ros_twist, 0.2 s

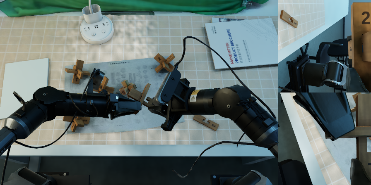R 203 -41 233, 19 67 -72, 92 -37 -9, 24. L 192 15 243, 8 -95 -31, -3 -32 95, 24. Camera -21 -4 855, 38 1 -92, 2 -100 0

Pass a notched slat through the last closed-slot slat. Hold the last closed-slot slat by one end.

right_twist: {linear: {x: 0.007, y: 0.019, z: 0.008}, angular: {x: 0.00, y: 0.00, z: 0.00}}
right_gripper: {position: 0.000}
left_twist: {linear: {x: 0.000, y: 0.000, z: 0.000}, angular: {x: 0.00, y: 0.00, z: 0.00}}
left_gripper: {position: 0.000}
